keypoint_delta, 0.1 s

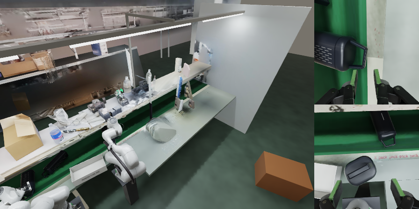R -518 1237 1127, -34 87 36, 73 0 68, 91. L -1213 1479 574, -17 94 29, 67 33 -67, 35. Camera 1635, 0 60 80, 100 0 0

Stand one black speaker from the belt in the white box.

L487517500490499497503501497
